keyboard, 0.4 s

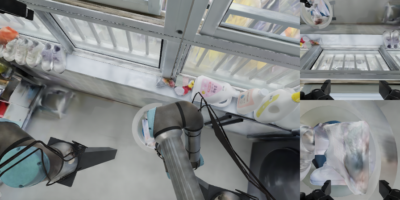R 47 1245 34, -19 96 19, 8 21 -97, 88. L -328 330 318, 12 89 44, -96 0 27, 88. Camera 1097, 0 96 27, 100 0 0

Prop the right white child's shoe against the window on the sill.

R> d2 f21 w6 i2 q1 j2
